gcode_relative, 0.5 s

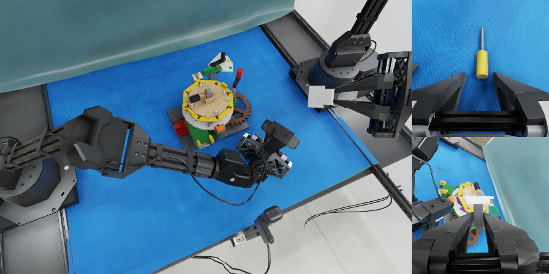R -179 -216 292, 52 82 -25, 70 -24 67, 11. L -135 -171 15, 43 -69 -59, -86 -50 -4, 34. Camera -331 135 646, 42 -20 -89, -39 -92 2

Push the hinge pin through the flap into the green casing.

T1 G91 G1 X0.0 Y0.0 Z0.0 A0.0 B0.0 C0.0 S0.0
T2 G91 G1 X2.5 Y-3.4 Z-2.1 A0.0 B0.0 C0.0 S34.6
